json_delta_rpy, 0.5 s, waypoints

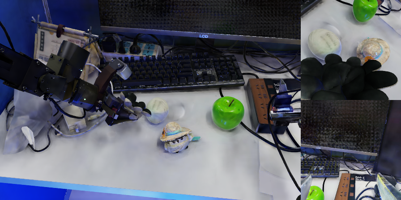R 249 -297 215, 99 7 9, 6 -99 11, 88. L 282 54 78, 25 -76 -60, -82 -50 29, 48. Camera -223 -42 565, 75 7 -66, 9 -100 0

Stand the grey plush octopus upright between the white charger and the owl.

{"right": {"position": {"x": 0.0, "y": 0.0, "z": 0.1}}, "left": {"position": {"x": -14.7, "y": 12.9, "z": -0.8}, "rotation": {"roll": 17.4, "pitch": 48.5, "yaw": 62.2}, "grip": 0.48}}
